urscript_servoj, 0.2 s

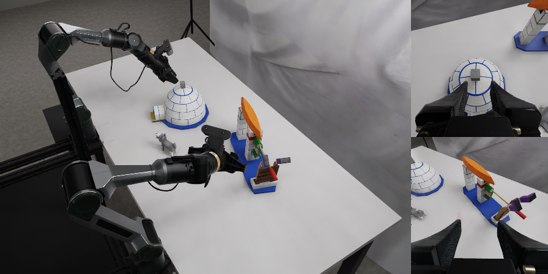R joints -23 62 -37 57 40 -76, 290 -214 241, 68 46 -57, 57 -82 0, 54. L joints 5 83 -51 -30 30 43, 367 271 193, 61 -21 -77, -30 -95 2, 34. Camera -127 -825 1009, 36 63 -69, 86 -50 0
servoj([-0.4043, 1.0756, -0.6525, 0.9927, 0.6903, -1.3307]) # right
rq_move(117) # right
servoj([0.0928, 1.4548, -0.8929, -0.5152, 0.5185, 0.7504]) # left
rq_move(167) # left

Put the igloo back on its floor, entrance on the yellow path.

rq_move(113) # right
servoj([0.0568, 1.3697, -0.9147, -0.4352, 0.6254, 0.6394]) # left
rq_move(165) # left
